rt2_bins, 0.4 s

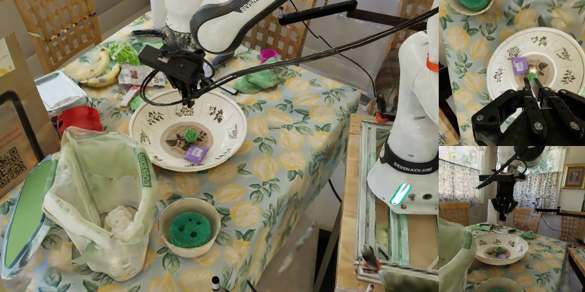R 533 0 231, 1 1 -100, 94 -34 1, 12. Camera 278 833 977, 14 -68 -72, -98 -22 1

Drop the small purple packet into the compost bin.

0 128 121 86 129 135 140 67
